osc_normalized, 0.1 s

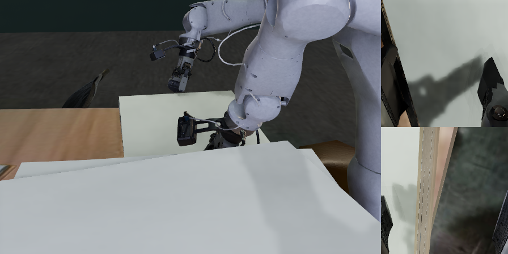R 446 -564 50, 28 39 -88, 22 -91 -34, 85. L 393 -42 46, 39 -39 -83, -7 -92 40, 61. Camera 499 988 579, -6 -92 -39, -100 6 0

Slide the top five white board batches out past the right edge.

[0.000, 0.000, 0.000, 0.000, 0.000, 0.000, -0.41, 0.000, -0.007, 0.001, -0.001, 0.003, 0.005, 0.01]
